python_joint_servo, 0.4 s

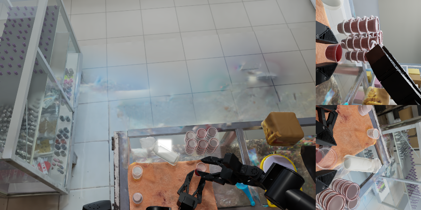R joints -56 -85 74 -128 -58 19 22, 386 -152 142, 32 70 -64, 91 -41 1, 46. L joints 144 163 79 -94 39 -12 66, 376 -147 46, 89 -40 -20, -41 -91 0, 36. Camera 75 42 1258, 48 0 -88, 1 -100 1
right.servo_j([-0.972, -1.488, 1.298, -2.241, -1.012, 0.337, 0.379])
right.gripper.move(0.046)
left.servo_j([2.507, 2.838, 1.385, -1.645, 0.679, -0.212, 1.155])
left.gripper.move(0.036)

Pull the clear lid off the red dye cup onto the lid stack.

right.servo_j([-0.973, -1.490, 1.299, -2.244, -1.015, 0.337, 0.380])
right.gripper.move(0.041)
left.servo_j([2.522, 2.849, 1.383, -1.599, 0.670, -0.239, 1.138])
left.gripper.move(0.031)
